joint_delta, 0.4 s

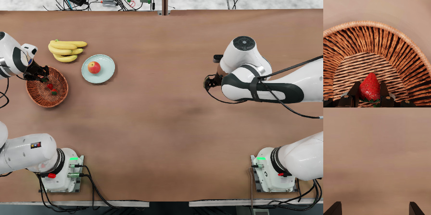R joints 26 -10 13 -148 4 140 37, 334 -250 152, 0 -1 -100, 1 -100 1, 89. L joints 14 15 6 -138 -1 154 -5, 461 703 40, 0 2 -100, 42 -91 -2, 30. Camera -81 16 1024, 35 1 -94, 0 -100 -1

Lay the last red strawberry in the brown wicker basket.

R500500500500500500500499 L511527493524468499543470
